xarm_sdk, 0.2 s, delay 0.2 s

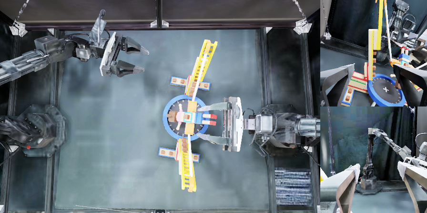R 20 -113 301, 3 90 43, 100 -4 1, 57. L 210 49 235, -17 -98 -1, -91 16 39, 61. Camera 0 -7 853, 11 1 -99, 0 -100 -1
right.set_servo_cartesian([20.2, -112.8, 301.2, 1.4, -64.5, -93.6])
right.set_gripper_position(775)
left.set_servo_cartesian([209.6, 49.5, 235.3, 91.6, -67.0, -11.6])
left.set_gripper_position(834)

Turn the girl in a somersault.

right.set_servo_cartesian([29.7, -129.1, 247.6, 1.0, -67.6, -95.9])
right.set_gripper_position(788)
left.set_servo_cartesian([209.5, 49.5, 235.2, 91.7, -67.0, -11.6])
left.set_gripper_position(840)
